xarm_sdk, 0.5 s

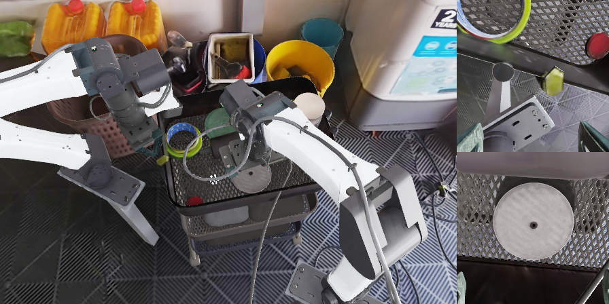R 169 -25 119, 9 7 -99, 73 -69 2, 97. L 94 204 152, -3 -18 -98, -49 -86 17, 68. Camera -160 -132 885, 38 20 -90, 46 -89 0
right.set_servo_cartesian([168.9, -25.0, 119.4, 179.0, -6.4, 46.6])
right.set_gripper_position(843)
left.set_servo_cartesian([94.3, 204.1, 152.3, 170.2, -3.2, -29.2])
left.set_gripper_position(592)

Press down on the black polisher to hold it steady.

right.set_servo_cartesian([218.1, 24.8, 119.9, 173.5, -15.1, 54.3])
right.set_gripper_position(850)
left.set_servo_cartesian([64.5, 169.8, 142.7, 163.8, 2.0, -14.0])
left.set_gripper_position(481)
